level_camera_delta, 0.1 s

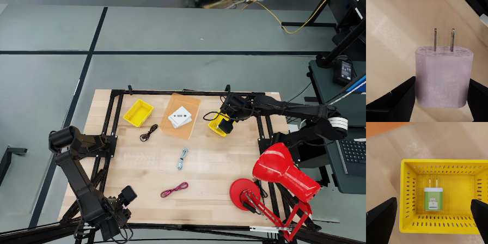R 217 787 387, -32 92 24, 59 -1 81, 65. L -287 851 -17, 0 100 0, -75 0 -66, 42. Camera 928, 0 91 42, 100 0 0

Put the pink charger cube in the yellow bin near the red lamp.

R492500499502498505501 L500500500500500500488
